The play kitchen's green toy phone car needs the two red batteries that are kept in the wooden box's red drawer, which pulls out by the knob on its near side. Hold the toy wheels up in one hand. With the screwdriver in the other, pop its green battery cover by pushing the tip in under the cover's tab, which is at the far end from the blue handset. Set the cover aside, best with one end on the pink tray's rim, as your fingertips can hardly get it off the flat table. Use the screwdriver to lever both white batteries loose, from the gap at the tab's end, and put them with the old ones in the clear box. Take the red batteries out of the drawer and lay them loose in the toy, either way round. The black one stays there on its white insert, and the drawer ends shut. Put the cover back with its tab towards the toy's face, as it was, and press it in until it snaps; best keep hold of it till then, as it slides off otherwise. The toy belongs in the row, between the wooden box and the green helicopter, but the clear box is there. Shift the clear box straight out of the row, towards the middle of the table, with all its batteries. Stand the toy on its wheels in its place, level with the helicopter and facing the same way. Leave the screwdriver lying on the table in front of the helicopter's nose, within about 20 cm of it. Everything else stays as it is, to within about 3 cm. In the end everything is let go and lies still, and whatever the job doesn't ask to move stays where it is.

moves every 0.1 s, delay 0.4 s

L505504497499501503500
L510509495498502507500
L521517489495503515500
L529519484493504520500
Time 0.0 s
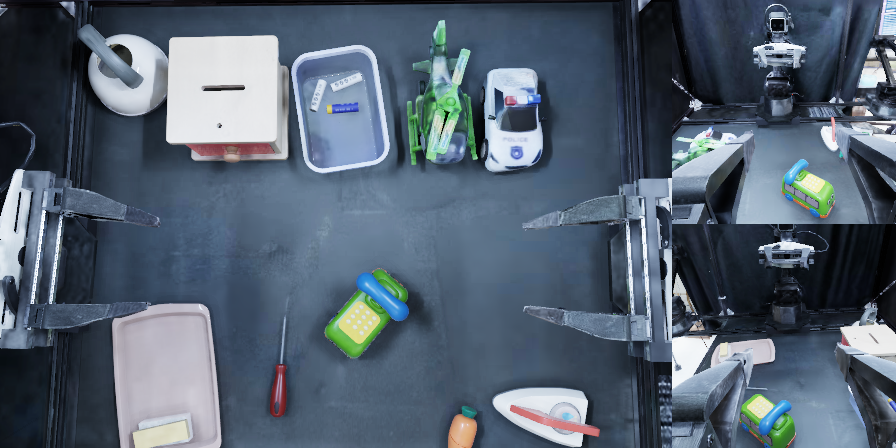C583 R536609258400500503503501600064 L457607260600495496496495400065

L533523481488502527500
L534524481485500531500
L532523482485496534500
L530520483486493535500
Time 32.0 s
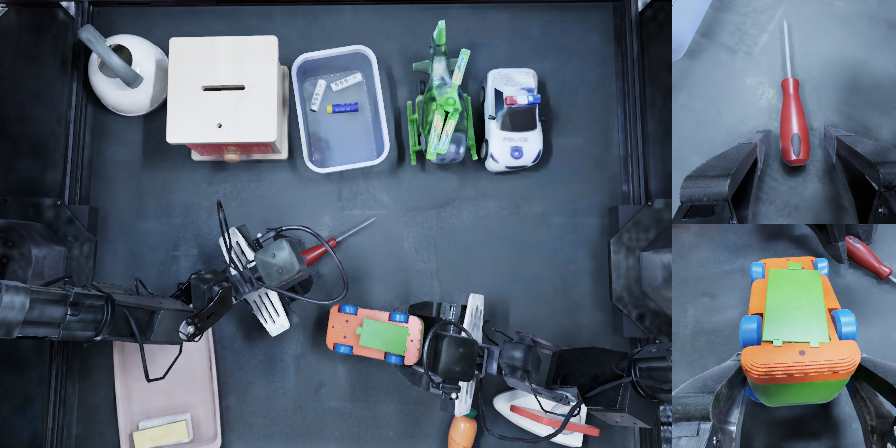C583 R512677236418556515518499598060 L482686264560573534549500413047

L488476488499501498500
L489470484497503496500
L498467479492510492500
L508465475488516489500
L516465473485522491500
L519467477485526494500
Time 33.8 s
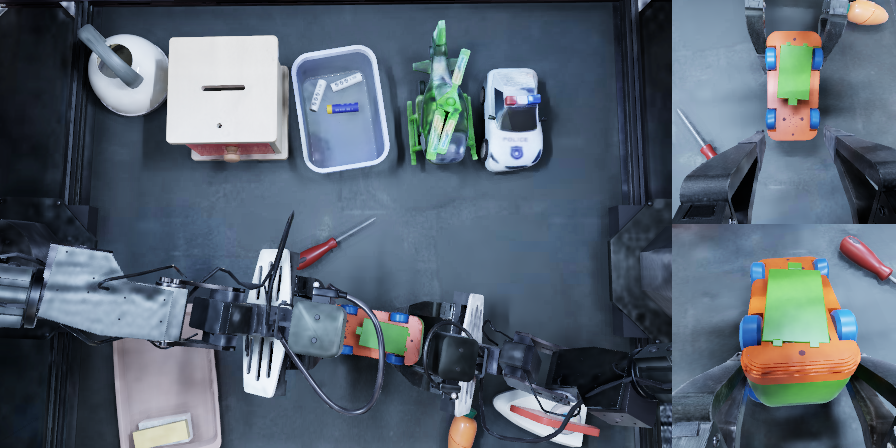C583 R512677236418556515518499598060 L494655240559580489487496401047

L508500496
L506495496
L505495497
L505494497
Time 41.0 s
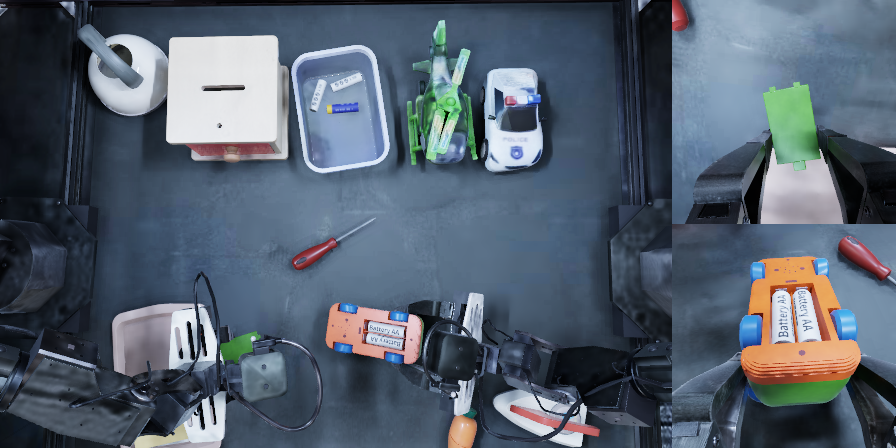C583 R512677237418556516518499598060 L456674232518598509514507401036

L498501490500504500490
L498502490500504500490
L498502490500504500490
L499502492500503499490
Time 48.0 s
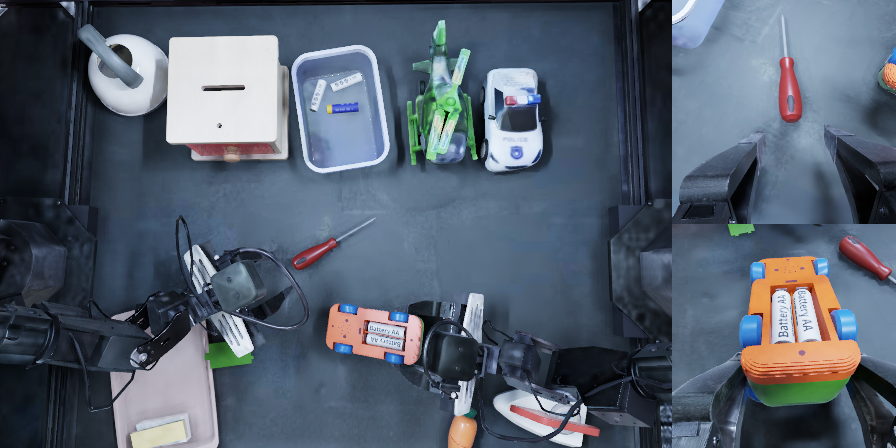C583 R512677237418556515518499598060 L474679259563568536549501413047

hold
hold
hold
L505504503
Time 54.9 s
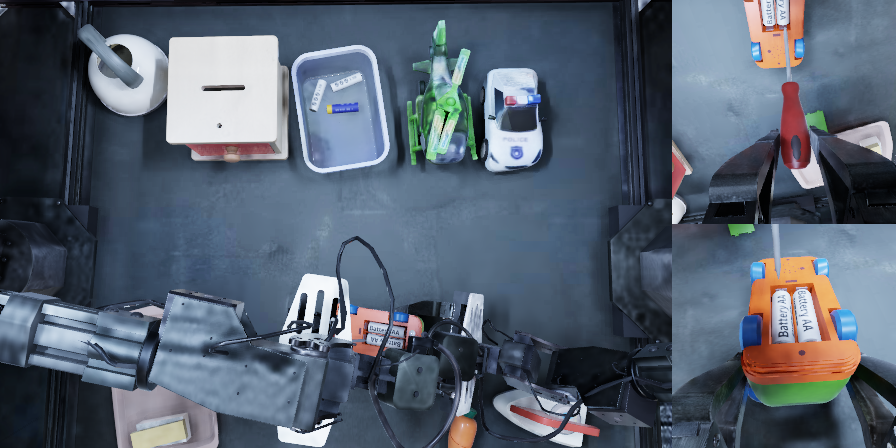C583 R512677237418556515518499598060 L487644239495600500484499401023

L498511502
L498509501
L499505501
L499503501
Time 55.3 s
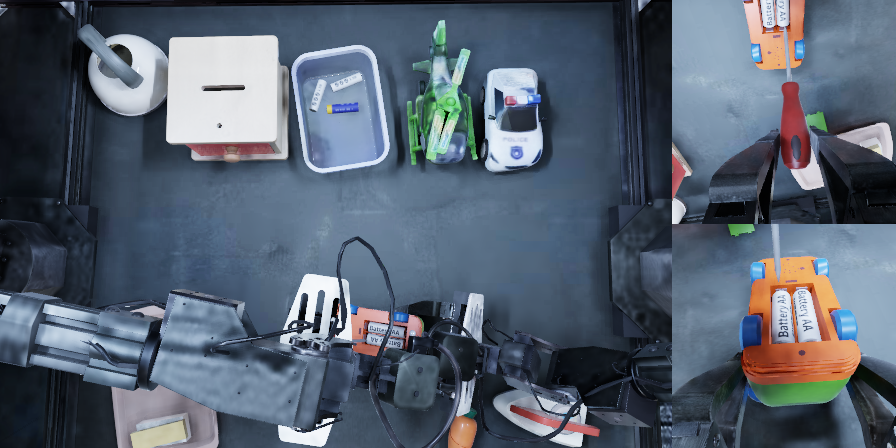C583 R512677237418556515518499598060 L487645239494600500484499401023

hold
hold
hold
hold
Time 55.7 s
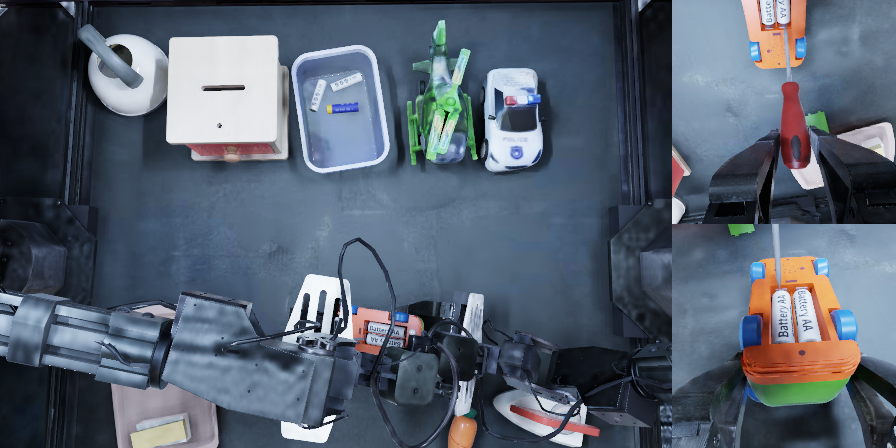C583 R512677237418556515518499598060 L486647239492600500484499401023

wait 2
L502502500
L504505500
L505506500
L505507500
L505507500
L505506500
L503504500500500498490
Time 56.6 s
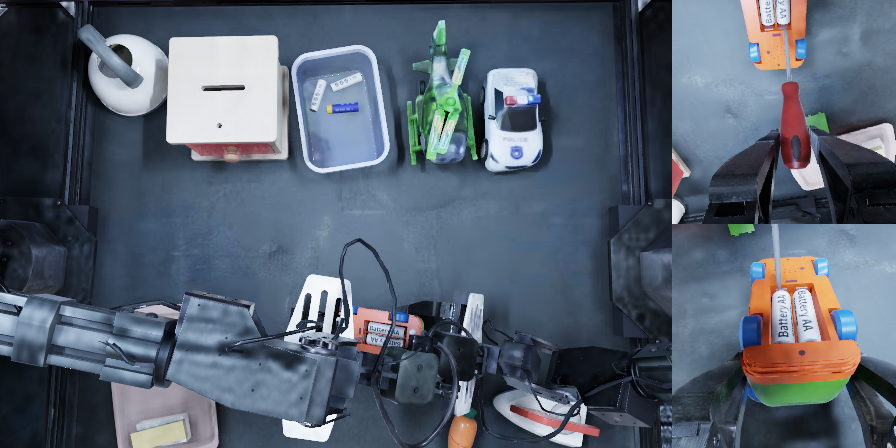C583 R512677237418556515518499598060 L487648239492600500484499401023

L501502500499500496490
L499502500499500494490
L498502501499500493490
L495505501498500488490
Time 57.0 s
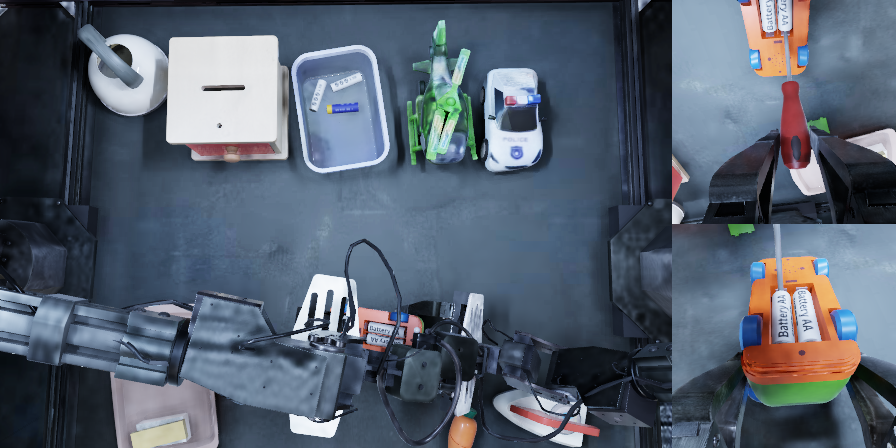C583 R512677237418556515518499598060 L488651239492600500484499401023

L492507501498500484490
L491509501497500481490
L490510501498500481490
L490511501498500481490
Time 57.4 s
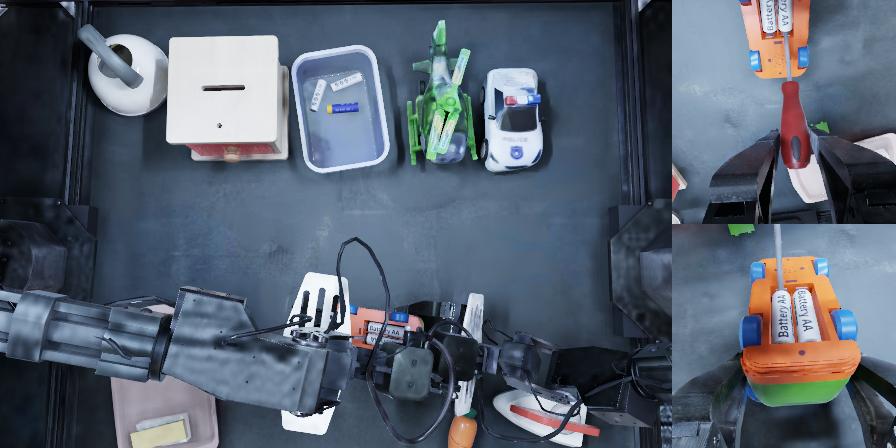C583 R512677237418556515518499598060 L486652239502600498485498401023

L490512501497500481490
L493511500498500484490
L494508499498500487490
L496503498499500493490
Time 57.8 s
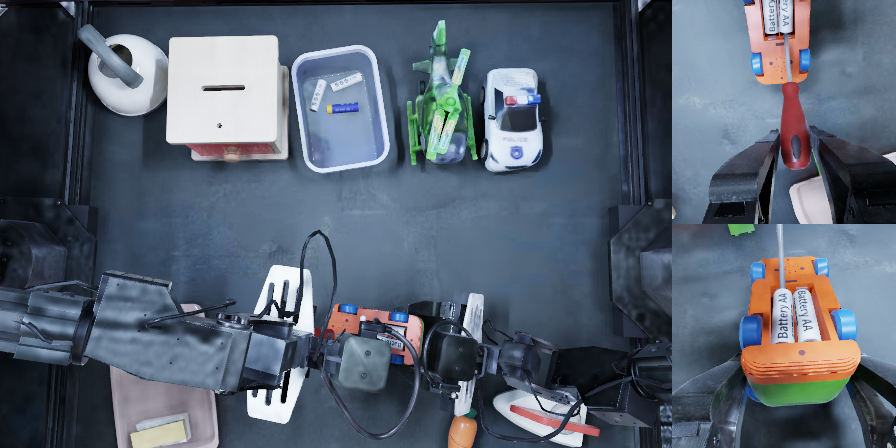C583 R512677237418556515518499598060 L483655240525597495485499401023

L498500497500500497490
L499499496
L499499496
L500498497
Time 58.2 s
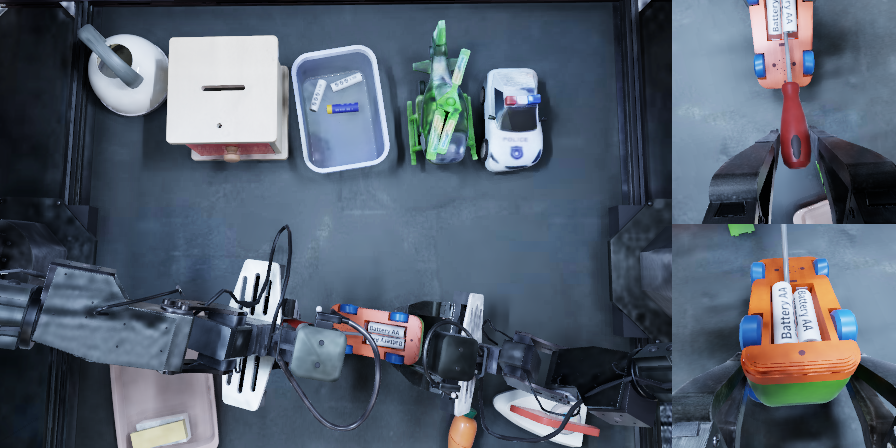C583 R512677237418556515518499598060 L481658241537593493485499401023

L499499497
L499499497
L500499498
hold
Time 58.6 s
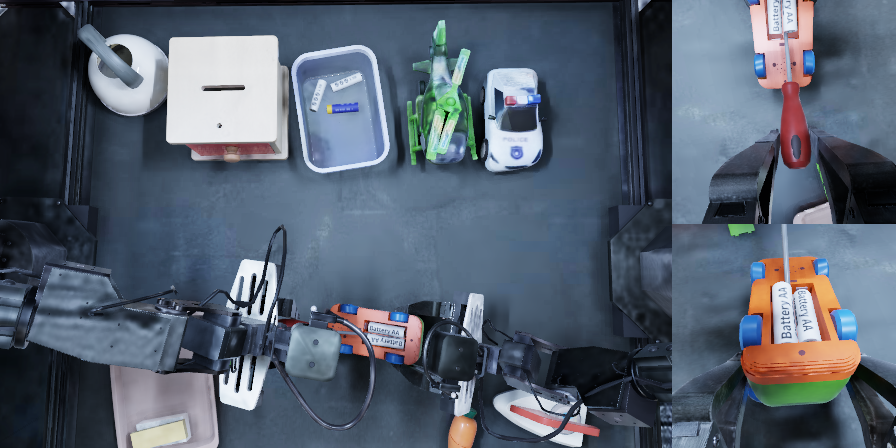C583 R512677237418556515518499598060 L481658241538592494485499401023

hold
hold
L494495501
L488491502
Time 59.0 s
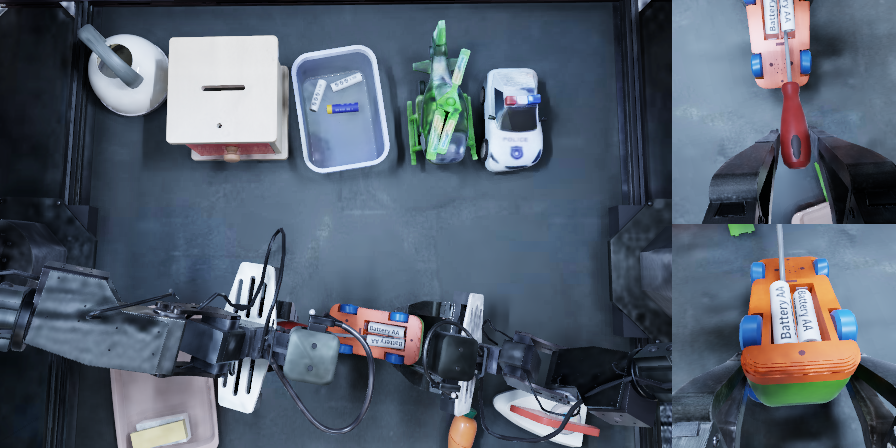C583 R512677237418556515518499598060 L481658240538592493485499401023

L488487502500500503490
L492487504501500507490
L504480505502500517490
L515472506504500524490
L519475508504499528490
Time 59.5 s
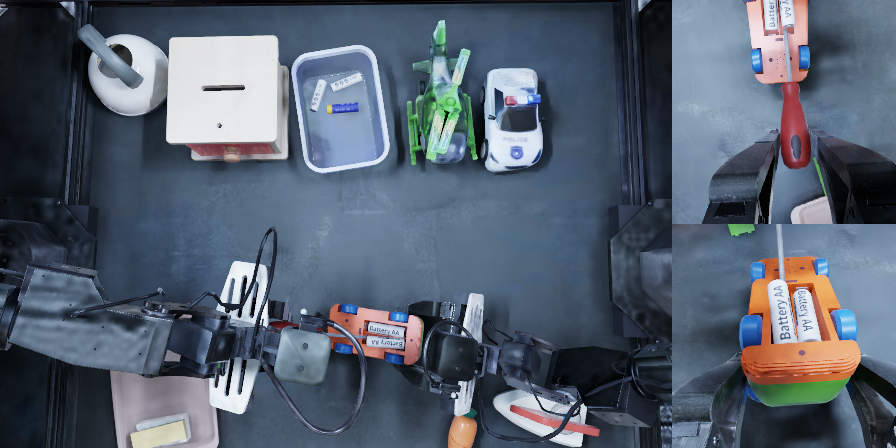C583 R512677237418556515518499598060 L478656241537593493485499401023

L520477509504499527490
L517484508503500521490
L512489507502500515490
L507495505501500508490
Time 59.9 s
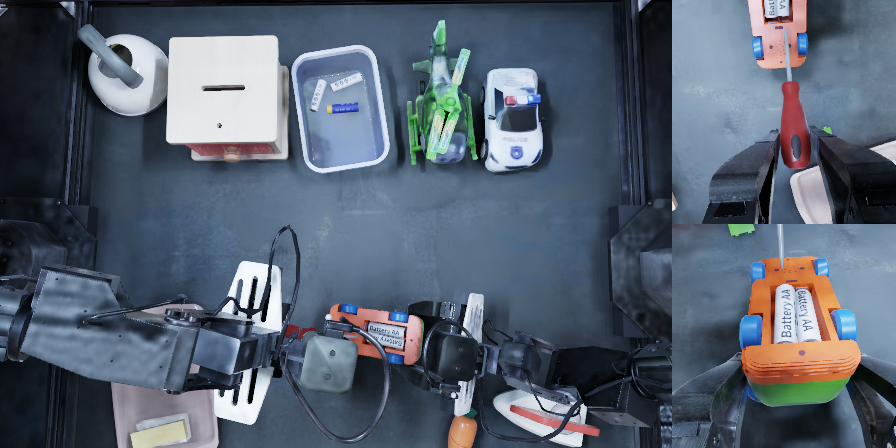C583 R512677237418556515518499598060 L481647242510600498484499401023

L505497503500499503490
L503500503
L503501503
L503500503
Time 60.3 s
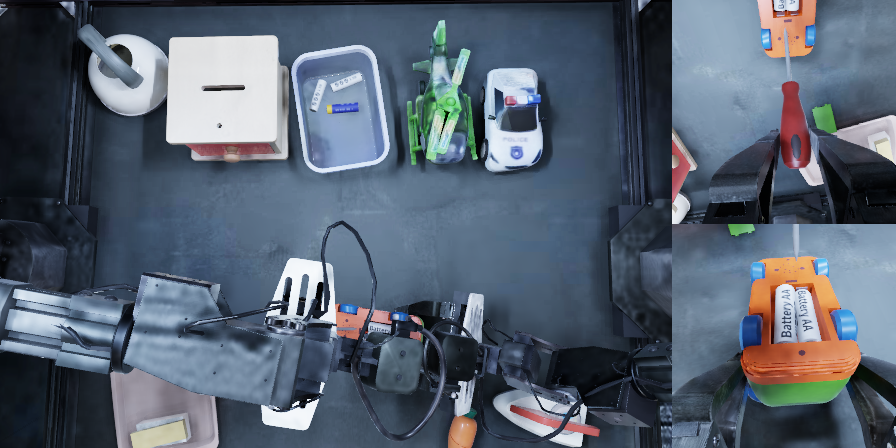C583 R512677237418556515518499598060 L484643243494600500484499401023

L503500503
L502500503
L501501502
hold
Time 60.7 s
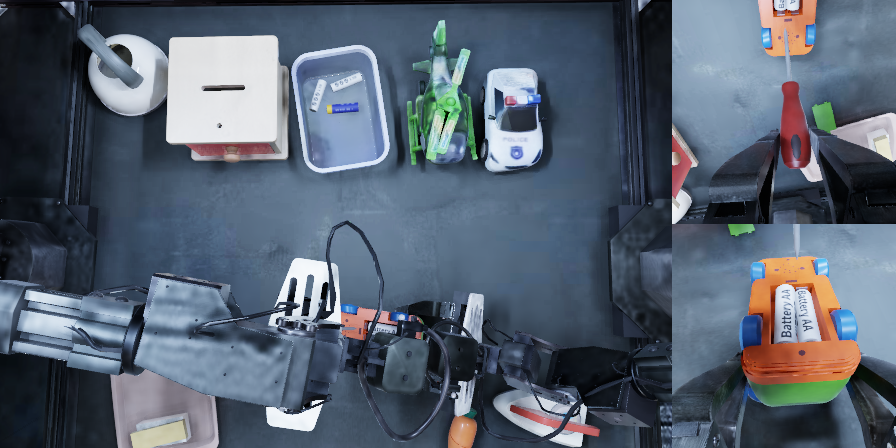C583 R512677237418556515518499598060 L484643243493600500484499401023

hold
hold
L502504499
L504509499
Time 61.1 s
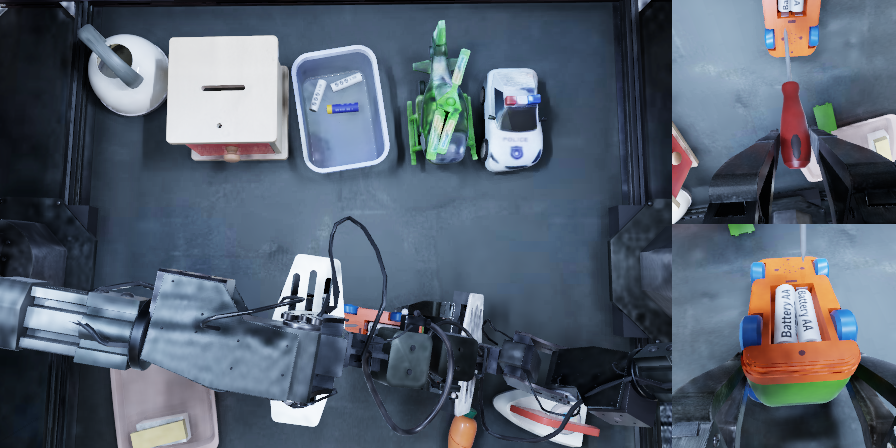C583 R512677237418556515518499598060 L485643243493600500485499401023

L506512499
L506512499
L504507499
L502503499
L502503500
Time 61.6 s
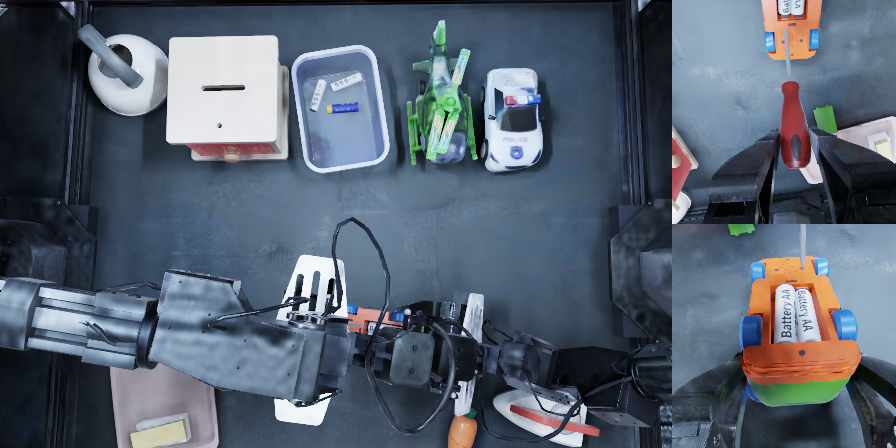C583 R512677237418556515518499598060 L486645243493600500485499401023

L501502500
hold
hold
L501503500
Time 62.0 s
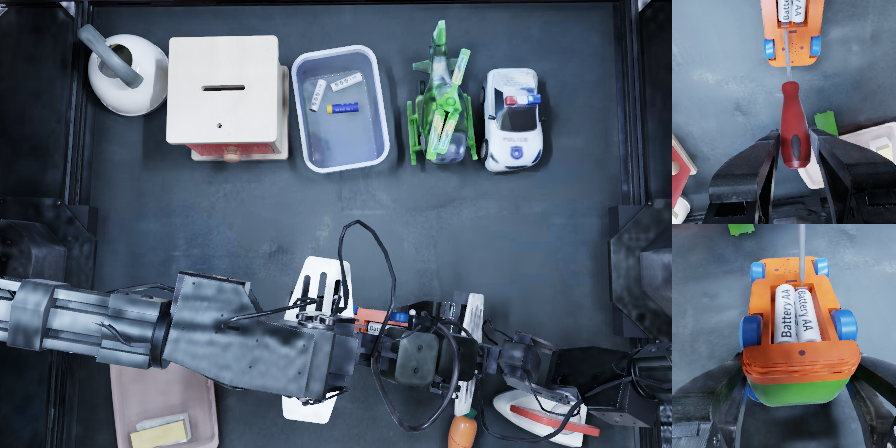C583 R512677237418556515518499598060 L487647243493600500485499401023

L503505500
L504507499
L504508499
L504507499
L503506500
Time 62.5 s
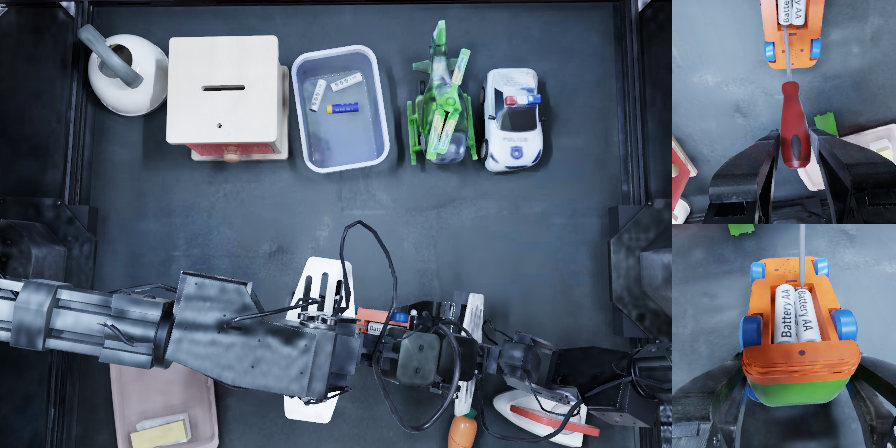C583 R512677237418556515518499598060 L488648243493600500485499401023

L501504500500500498490
L500504500499500497490
L498505501499500495490
L497505501499500493490
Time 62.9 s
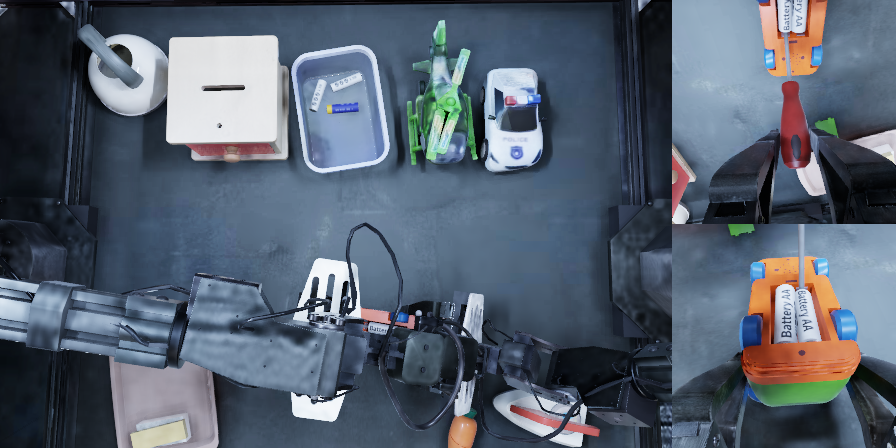C583 R512677237418556515518499598060 L489650243493600500485499401023

L493508501498500488490
L491509501498500484490
L489512501498500482490
L488513501498500482490
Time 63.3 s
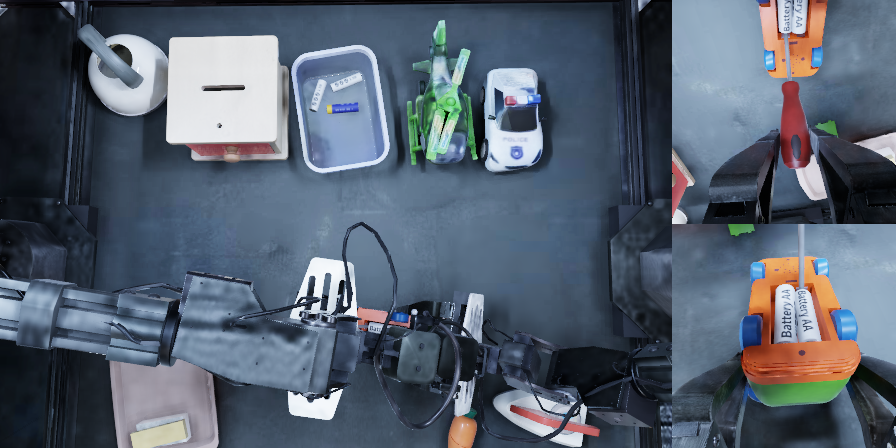C583 R512677237418556515518499598060 L488651243497600499485499401023

L487515501498500482490
L487516501498500482490
L488515501498500486490
L491514501498500489490
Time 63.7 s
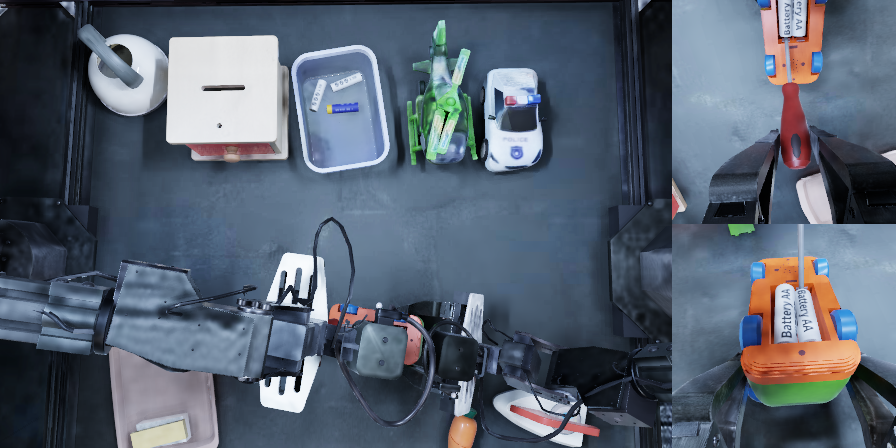C583 R512677237418556515518499598060 L485653243518598496485498401023

L494511500499500494490
L495508500
L495505500
L495504500
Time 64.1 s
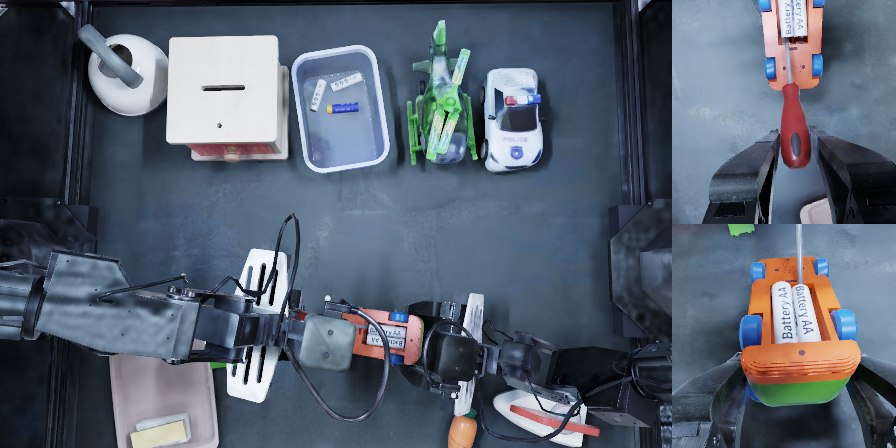C583 R512677237418556515518499598060 L482656244537593493485499401023

L495504500
L495504500
L495503500
L497502500
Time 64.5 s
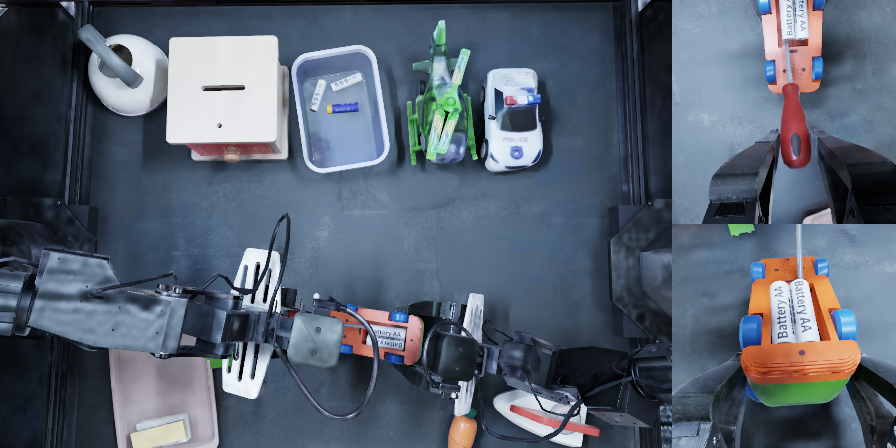C583 R512677237418556515518499598060 L483657244540591492485499401023

L497502500
L498501500
hold
hold
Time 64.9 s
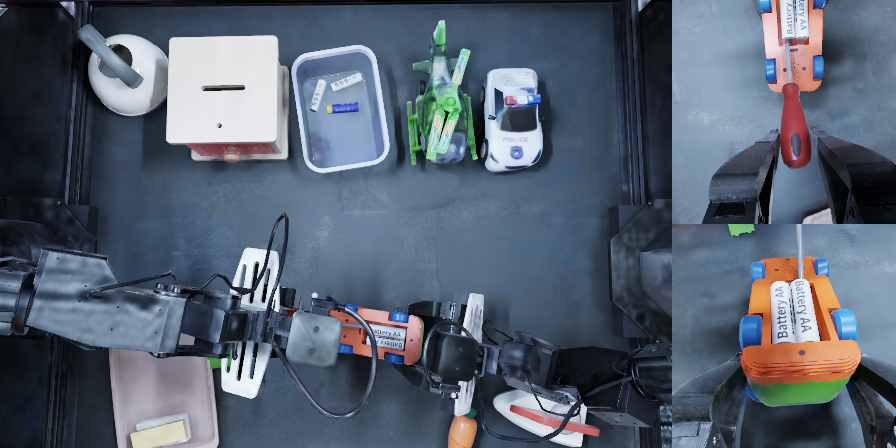C583 R512677237418556515518499598060 L482658244540591493485499401023

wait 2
L494497501
L487493501
L482486504
L481481504
L483478508501499495490
L485476512501498491490
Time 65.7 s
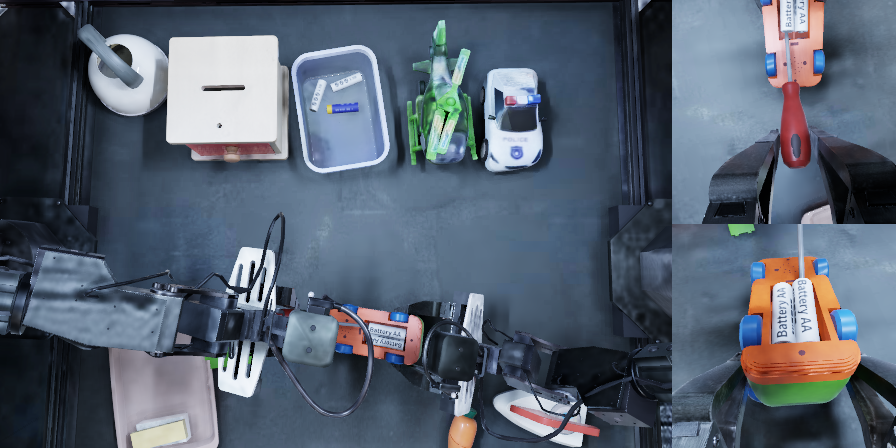C583 R512677237418556515518499598060 L478657245538592493485499401023

L494485521503494485490
L502495529505491480490
R500495500495502502490 L510505537504490474490
R499490499490503504490 L513510541502491469490
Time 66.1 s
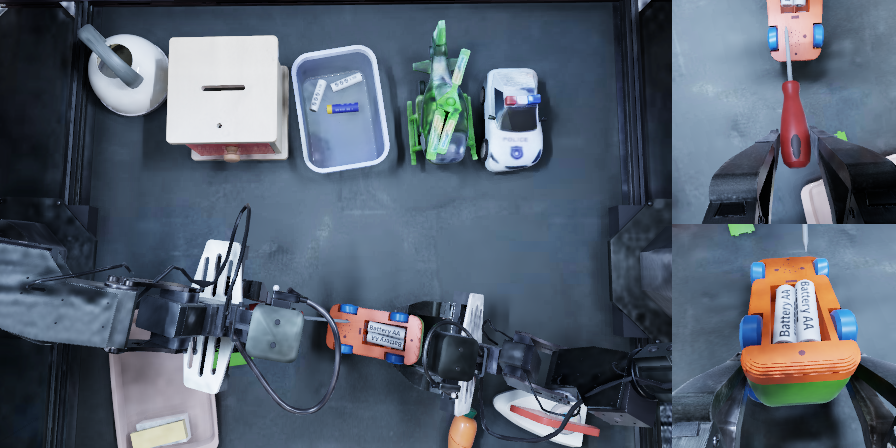C583 R512677237418556515518499598060 L471652247541591494486500401023

R496484502478508505490 L514511539498492474490
R492479505469512506490 L512511535496495482490
R485478515463516508490 L510510527497497490490
R480478521460518510490 L508509520497497495490
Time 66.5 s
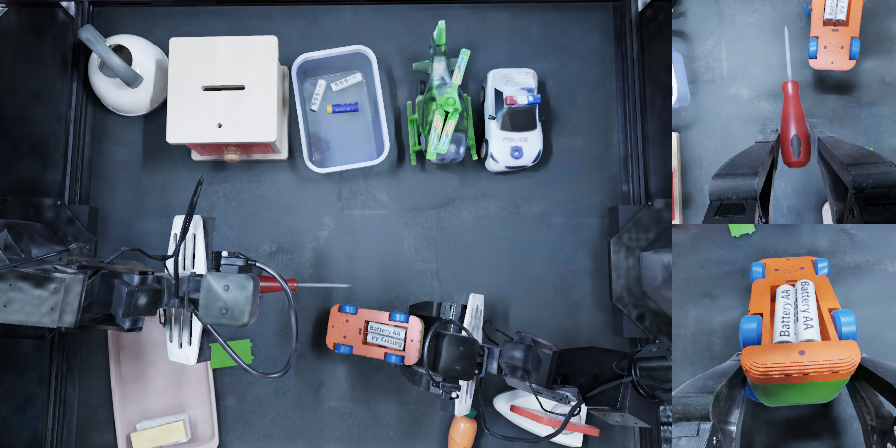C583 R512677236418556514519505598060 L472653259564577505502505400023

R477484524460517511490 L505506509
R476489526461516511490 L504503503
R477497526461516511490 L503501501
R478503524461516511490 L503501500
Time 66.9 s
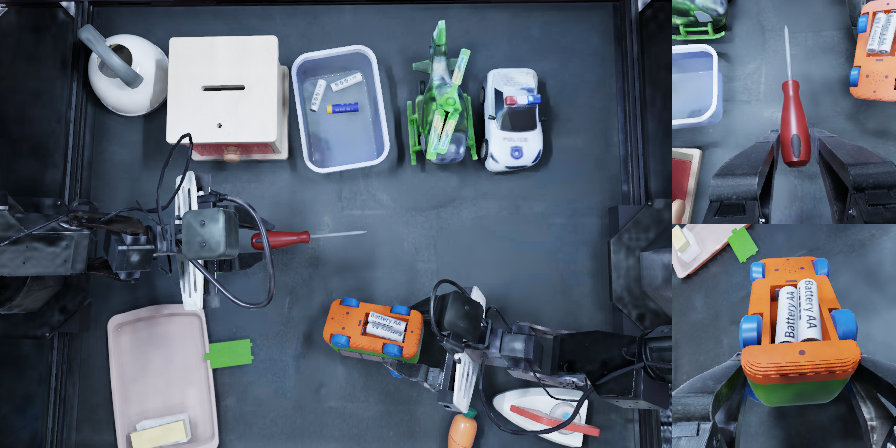C583 R509673237416554503534549580060 L475656270575566507509500400023

R480505520461516512490 L503501501
R481504517461516513490 L503501501
R486497512461515513490 L503500500
R491490509461515511490 L502500500
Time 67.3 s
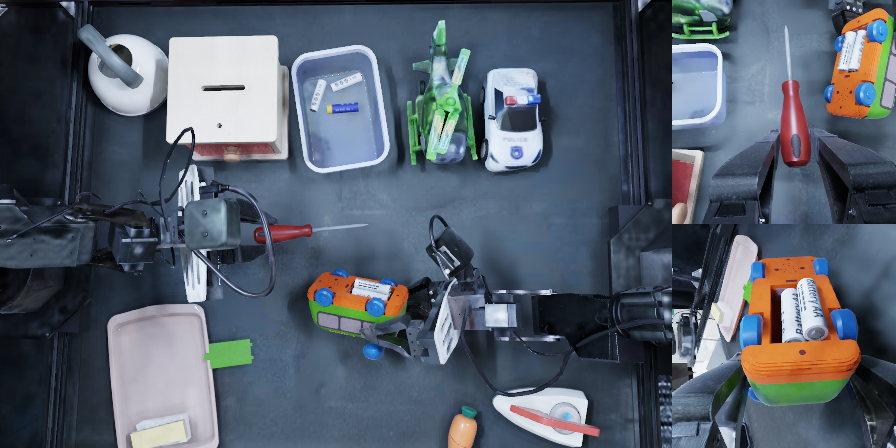C583 R502674246410543496540587528060 L475657271575565507509500400023

R494488507464513510490 L502499500
R496489507468512509490 L502498501
R497493504477509507490 L502499500
R498495502484506505490
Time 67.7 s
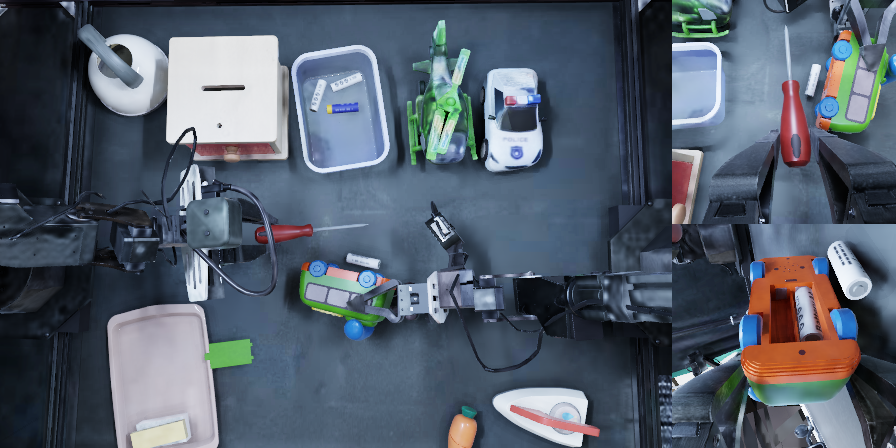C583 R499673248404529496529594480060 L475658271575565506509499400023

R499498500492503503490
R498499500497501501490 L501498500
R498499499
R498498499
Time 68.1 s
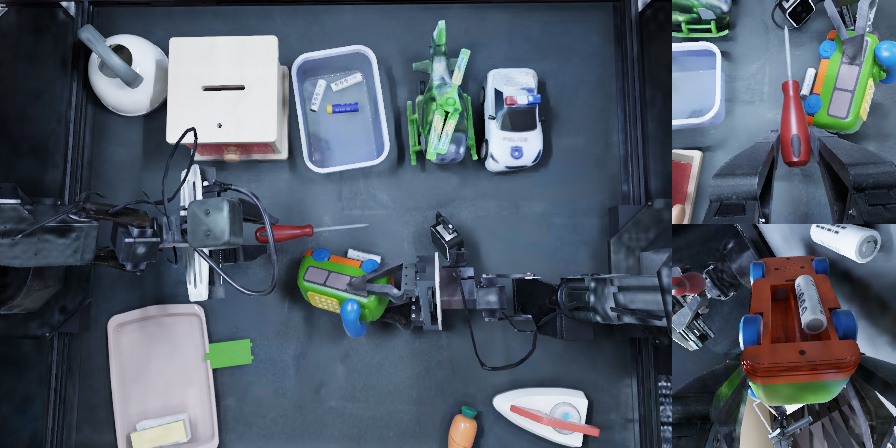C583 R498671250402519500517584448060 L476658271575566506509499400023

hold
hold
hold
hold
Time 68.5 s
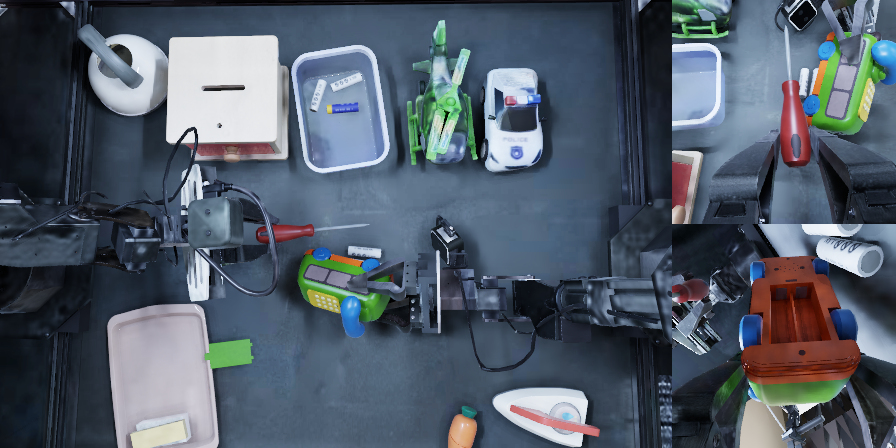C583 R498671250402518500515583446060 L476657271575565506509499400023

R499499499505498499490
R499498499510496498490
R499498499521492496490
R500498501529490494490
R501500503535489493490
R501501505538489493490
R503492503540487494490
R506482499540486494490
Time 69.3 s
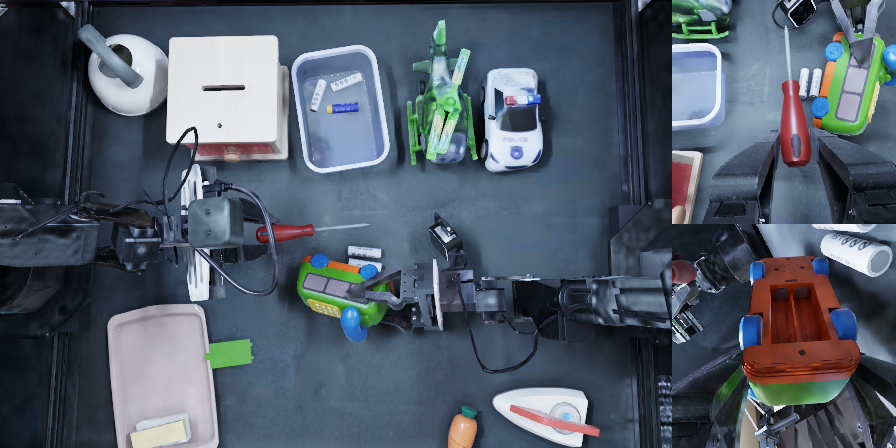C583 R498672248403525495526591468060 L476657271575565506509499400023

R510478493540485494490
R514478487540485494490
R516483483539485494490
R516487483537486495490
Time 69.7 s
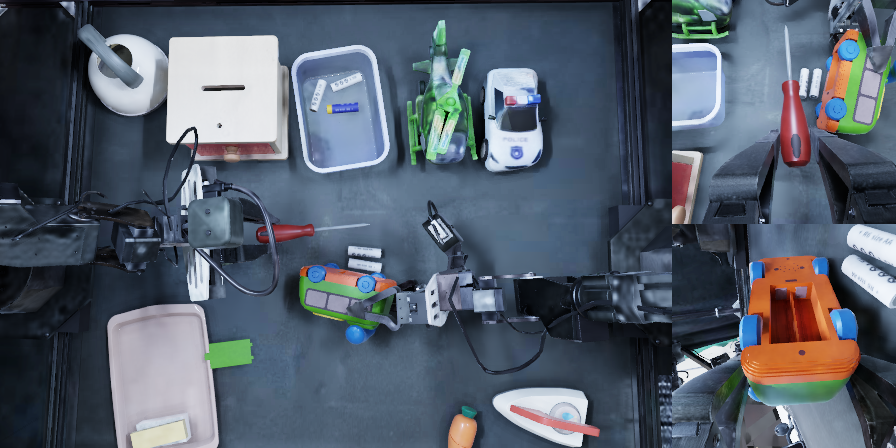C583 R500673247408539495538590521060 L476657271576565506509499400023

R514494487535487495490 L501501500
R512499491534487495490 L502501500
R508500496534488495490 L505501501
R504498497533489496490 L507503501
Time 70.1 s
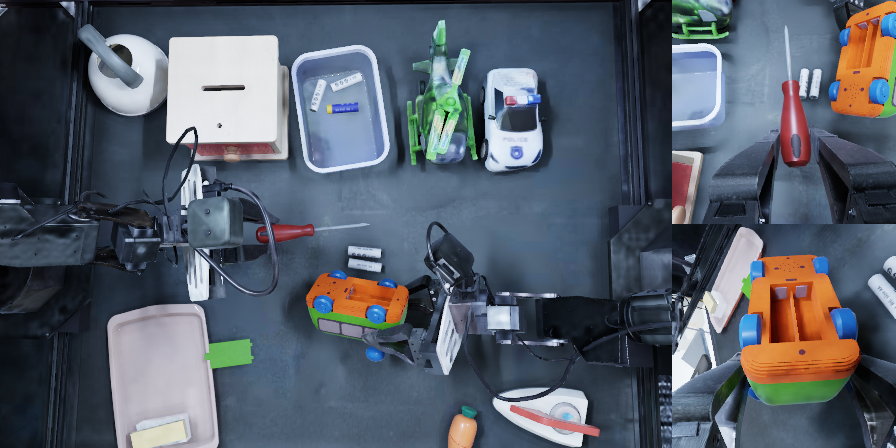C583 R506670241414550500536561571060 L476657271576565506509499400023

R500497497526492498490 L509505501
R499498497521494499490 L510506501500499501490
R497504500511498501490 L525508505499497503490
R495500501504500502490 L521507504499497503490
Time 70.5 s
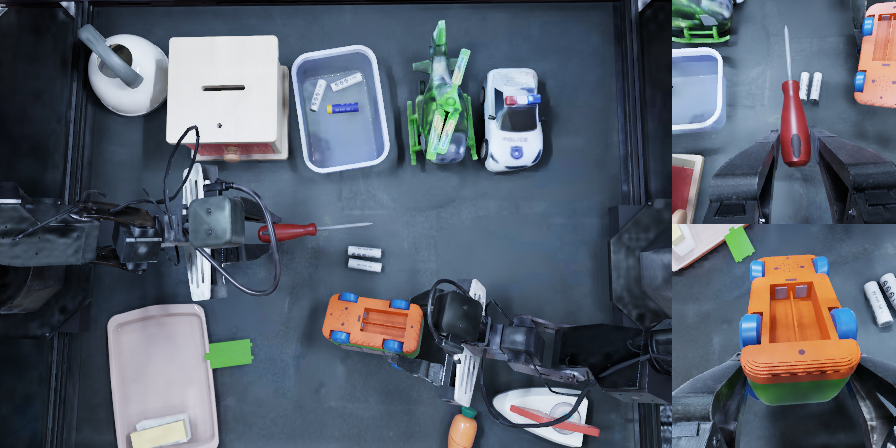C583 R512673238419558509523517596060 L477657271576565507509499400023

R493496502501501503490 L512507502
R493494502500501503490 L503505499
R493493502500501503490 L500504499
R493493502500501503490 L499504499
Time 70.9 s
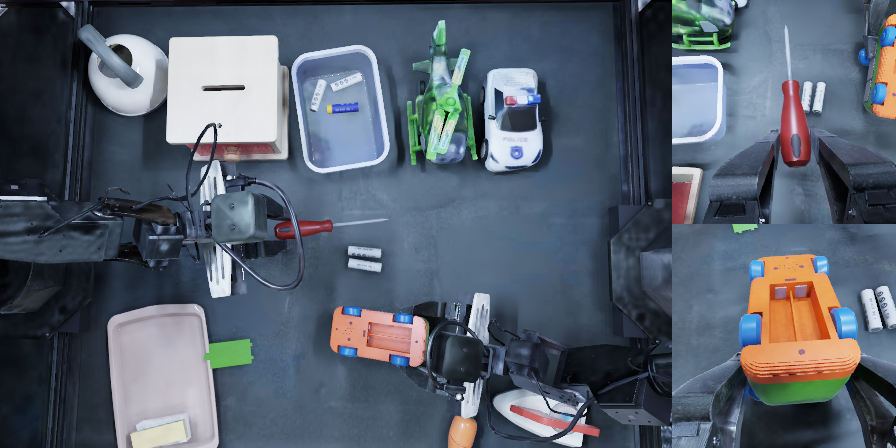C583 R513676236420558514517499599060 L484658273575566508512498401023

R493492502500502503490 L499504499
R493493501500502503490 L500503498
R496496501 L499502499
R498498501
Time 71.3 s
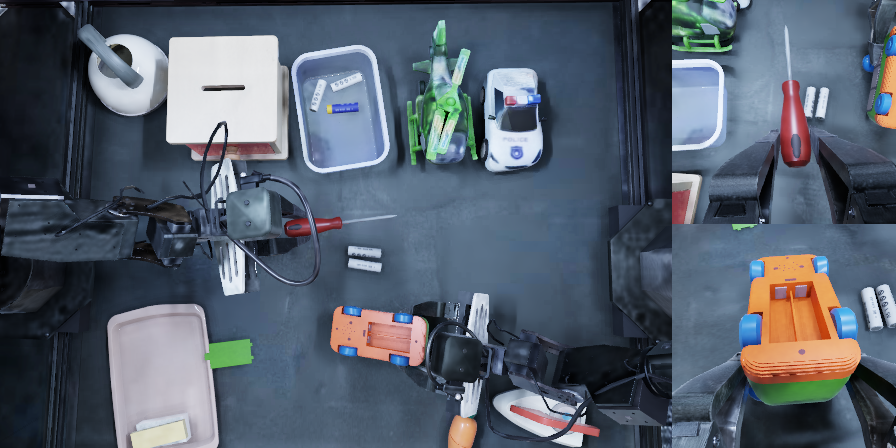C583 R513676236420558514517499599060 L485658273574566508512498401023

hold
hold
hold
R500503500 L508503500501499502490
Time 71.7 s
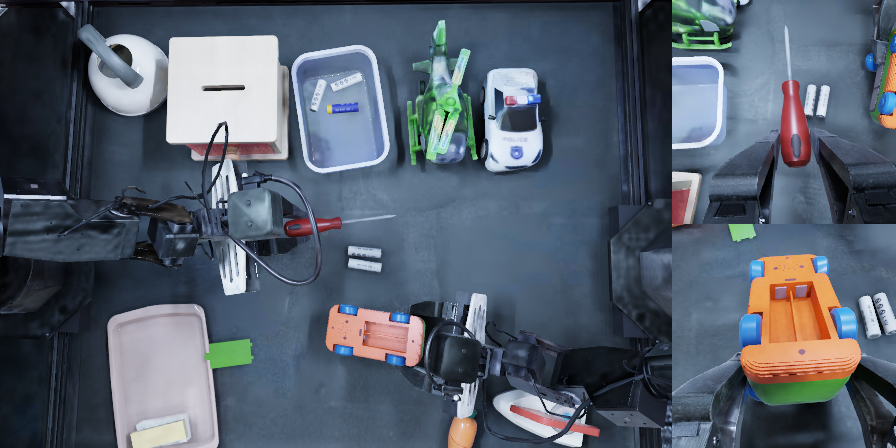C583 R512674237419556515518499598060 L484659273574567508512499401023

R500507499 L516505501501497504490
R500509500 L532508504503494505490
R500508500499499500490 L544510505505491505490
R501506500 L548510506506492501490
R501504501 L547508506505493496490
R502502502 L551514507502494494490
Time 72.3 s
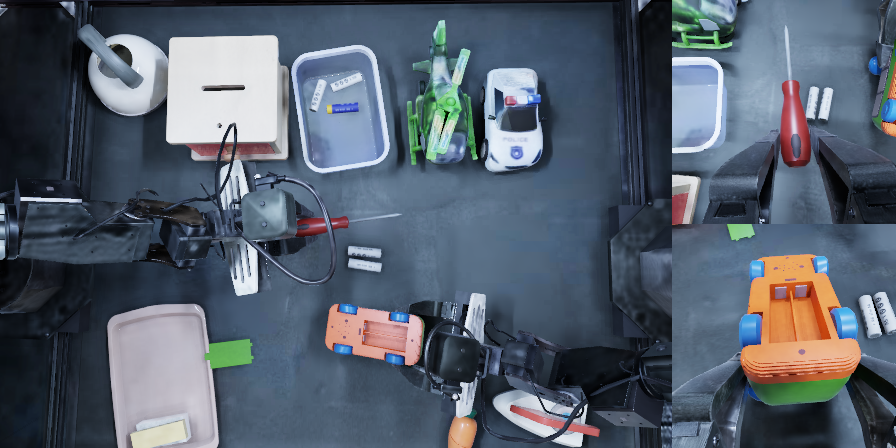C583 R512676237419556516518499598060 L490661274571570511517499401023

R502502503 L555521507501495493490
R502502503 L550529505501498495490
R502502503 L542532504502500497490
R502502503 L530528503502501499490
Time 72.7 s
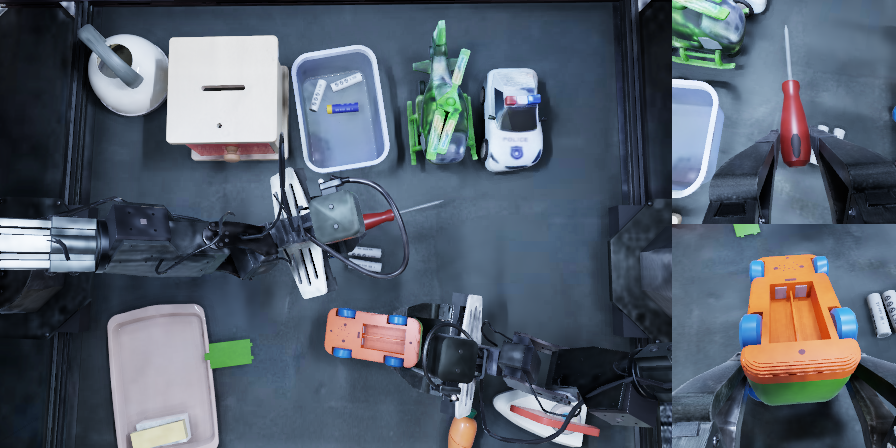C583 R511677236418556514516500599060 L506666275569569521529500404023

R502502502 L522521503
R502501502 L516514503
R502502502 L514510503
L511506503
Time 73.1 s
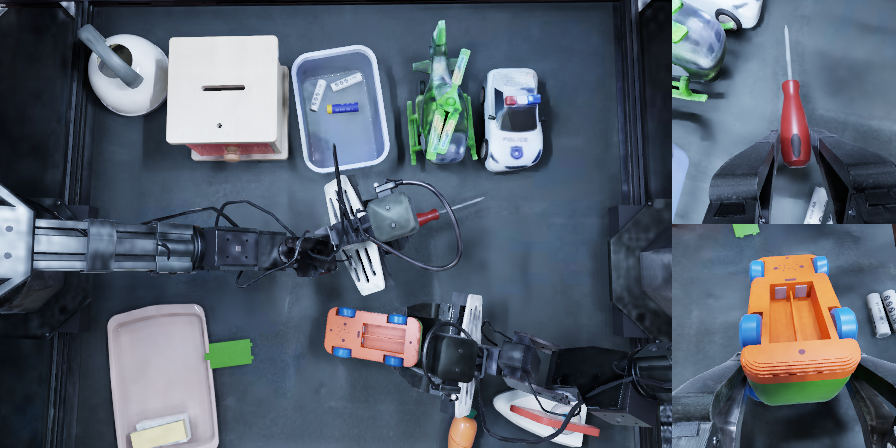C583 R511677236418556514517500599060 L521680276570567522531498405023

L509502503
L505498503
L502498504
L500498504
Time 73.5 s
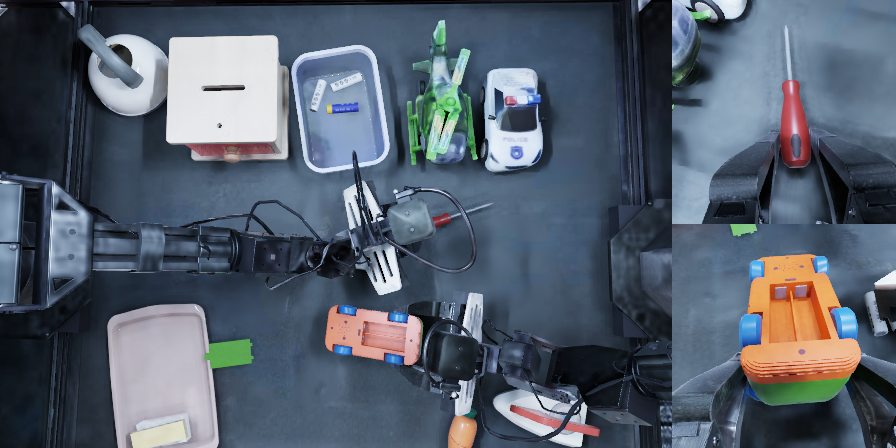C583 R512677236418556514517500599060 L525686275570568522531499405023

L500498504
L500498504
L500498504
L500498503
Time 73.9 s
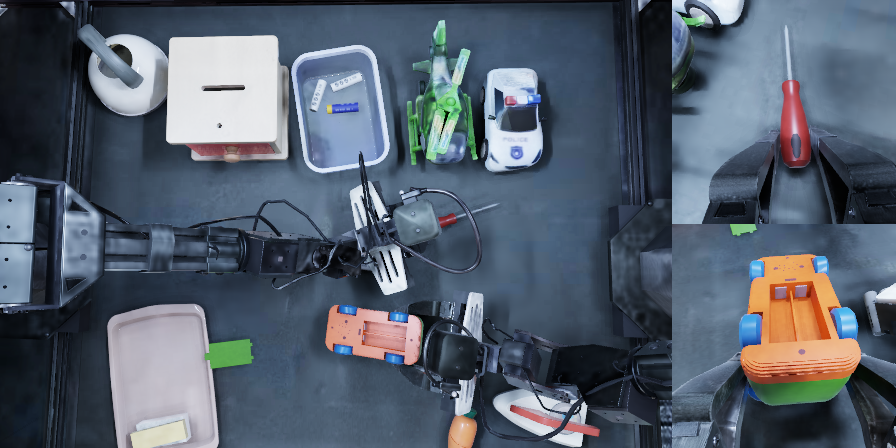C583 R512677236418556514517500599060 L527686275571567522530499405023

L500498503
L500498503
L500498501
L500498502
hold
L500498502
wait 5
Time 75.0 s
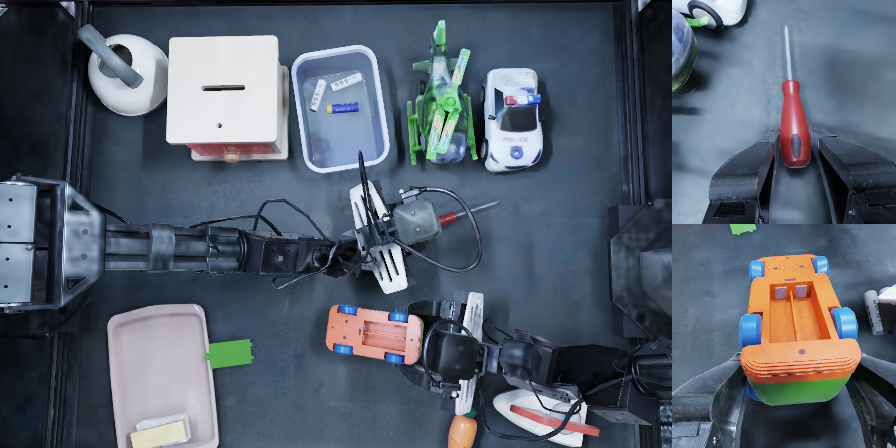C583 R512677237418556514517500599060 L527686276571567523531499405023

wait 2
R500502500 L500499499500500500522
R500503500 L500499499500500500522
R500503500 L500492500500500499517
R501503500 L500485499
R501503500 L499473499
R502504500 L498465498
R501503500 L490464494502499502500
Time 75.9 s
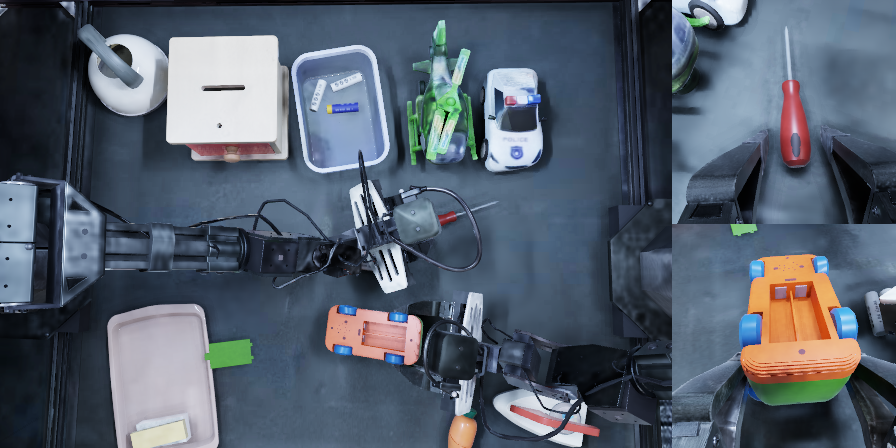C583 R511677236418555514517500599060 L527686276571567523531499405043

R501503500 L481468489505499504500
R501503500 L474478483506500511500
R501502499 L471488479507502518500
R501503500 L470495478501504524500
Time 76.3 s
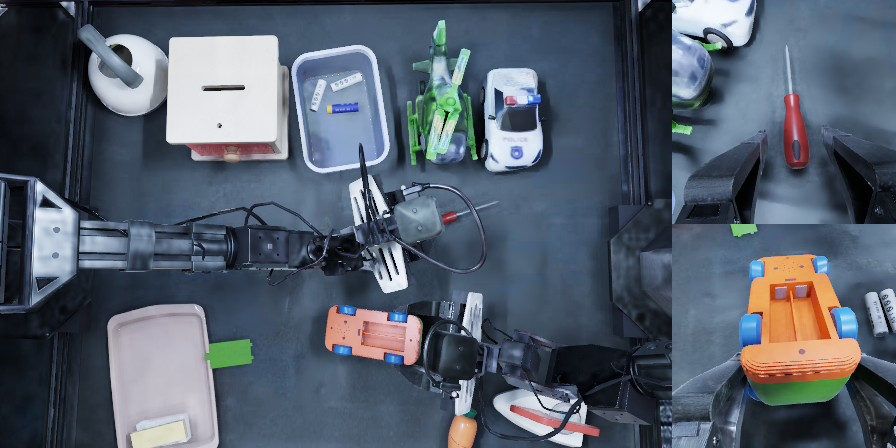C583 R511677236418555514517500599060 L526676277571566524530503405043

R501503500 L472496479496505526500
R501502500 L473494479487508525500
R501503500 L473493477481511524500
R501502500 L474492479481510518500
